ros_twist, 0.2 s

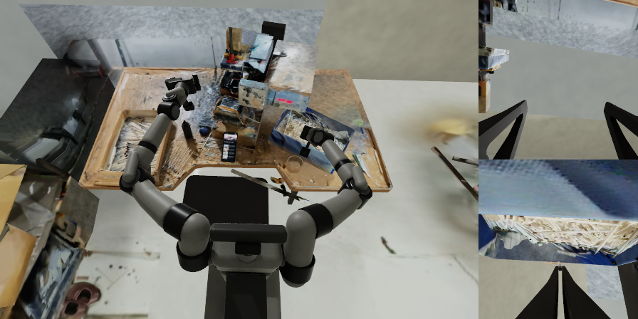R 609 -335 172, 57 -28 -78, 44 90 0, 4. L 701 271 449, 97 6 -25, -9 99 -14, 89. Camera -154 13 1192, 52 2 -86, 2 -100 -1

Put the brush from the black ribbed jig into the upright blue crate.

right_twist: {linear: {x: 0.033, y: -0.023, z: -0.087}, angular: {x: -0.01, y: -0.01, z: 0.00}}
right_gripper: {position: 0.000}
left_twist: {linear: {x: 0.000, y: 0.000, z: 0.000}, angular: {x: 0.00, y: 0.00, z: 0.00}}
left_gripper: {position: 0.090}
